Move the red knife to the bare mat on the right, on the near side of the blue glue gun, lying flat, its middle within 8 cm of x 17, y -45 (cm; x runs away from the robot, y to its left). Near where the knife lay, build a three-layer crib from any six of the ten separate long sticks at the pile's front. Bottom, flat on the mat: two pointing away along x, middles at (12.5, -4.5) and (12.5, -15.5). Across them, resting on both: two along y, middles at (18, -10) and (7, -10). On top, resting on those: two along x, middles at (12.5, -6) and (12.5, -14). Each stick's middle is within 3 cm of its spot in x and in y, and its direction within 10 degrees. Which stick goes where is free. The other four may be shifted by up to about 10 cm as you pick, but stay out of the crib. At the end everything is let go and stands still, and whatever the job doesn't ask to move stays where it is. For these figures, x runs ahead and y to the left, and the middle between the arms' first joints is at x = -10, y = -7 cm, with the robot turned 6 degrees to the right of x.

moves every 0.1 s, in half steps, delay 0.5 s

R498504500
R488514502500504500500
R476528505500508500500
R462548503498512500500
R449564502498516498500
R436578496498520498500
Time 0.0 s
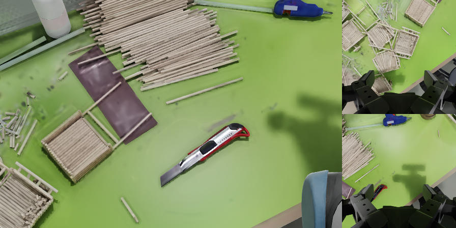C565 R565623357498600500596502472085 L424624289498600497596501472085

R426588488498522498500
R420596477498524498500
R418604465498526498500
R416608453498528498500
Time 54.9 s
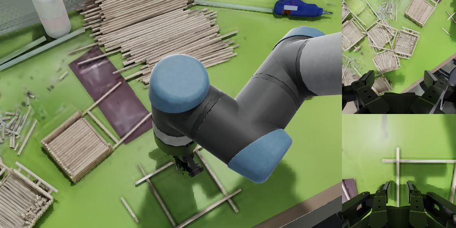C565 R504691316500600500551500414030 L424624289498600497596501472085

R498498502
R498498502
hold
R499502525500504500500
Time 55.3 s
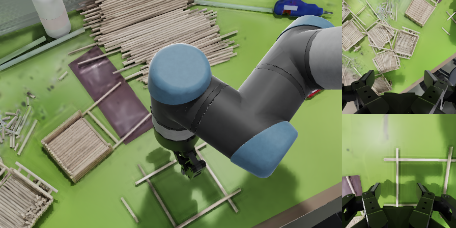C565 R505685316500600500552500414061 L424624289498600497596501472085

R504512585500510500500
R516526658500520500500
R535536703500526500500
R548538698500526500500
R546530644500518500500
R526516570500508500500
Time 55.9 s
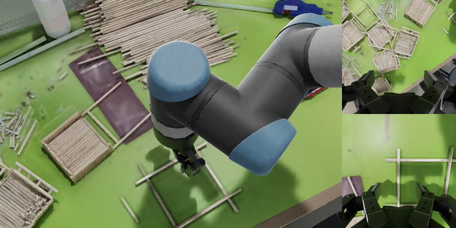C565 R504685317500600500551499414061 L424624289498600497596501472085

R508504519
hold
hold
hold
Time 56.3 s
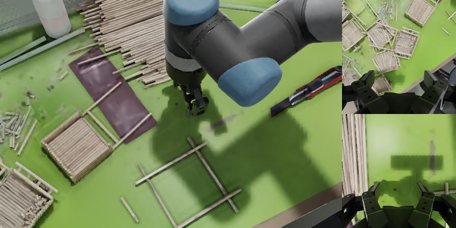C565 R510691351500600500538499407061 L424624289498600497596501472085

R511504506
R520510508
R529514511
R524512508
R515514503
R506516499
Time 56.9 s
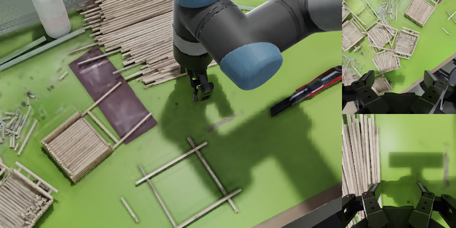C565 R513692356500600500536499407061 L424624289498600497596501472085

R506514489
R509508482
R510504476
R508504478
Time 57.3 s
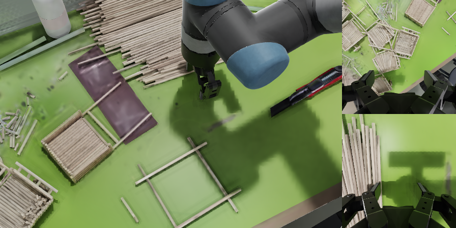C565 R516694358500600500536500407061 L424624289498600497596501472085

R508502478
R508502480
R506502480
R505502483
